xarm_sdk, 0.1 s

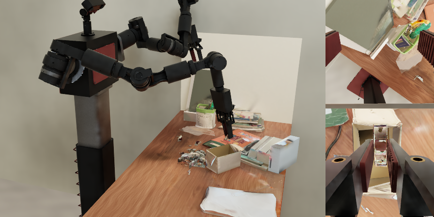R 670 -81 158, 21 11 -97, 75 -65 9, 15. L 376 463 342, 29 2 -96, 63 -76 17, 86. Camera 938 -1676 860, -32 88 -34, 94 34 0
right.set_servo_cartesian([670.2, -81.4, 158.1, 174.6, -12.7, 50.5])
right.set_gripper_position(151)
left.set_servo_cartesian([376.5, 463.2, 342.4, 169.9, -13.4, 42.3])
left.set_gripper_position(850)

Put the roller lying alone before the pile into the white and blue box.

right.set_servo_cartesian([669.1, -81.7, 143.5, 174.5, -12.4, 50.6])
right.set_gripper_position(107)
